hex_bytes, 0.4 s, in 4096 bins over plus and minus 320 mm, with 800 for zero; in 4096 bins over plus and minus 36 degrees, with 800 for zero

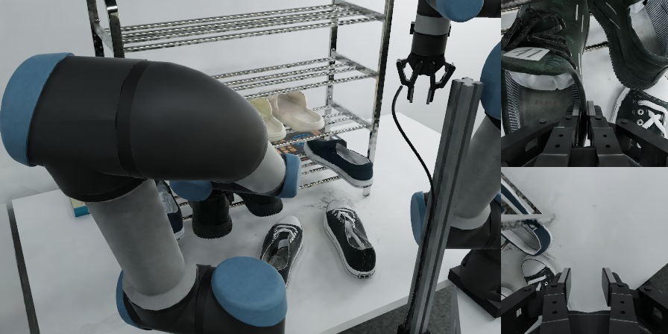R 411 447 1151, 2 100 1, 96 -1 -29, 32. L -51 623 970, 9 91 39, 98 -16 14, 6. Camera 787, 0 49 87, 100 0 0

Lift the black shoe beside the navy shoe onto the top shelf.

800800800800800800A0066785569C6846537C7FFF
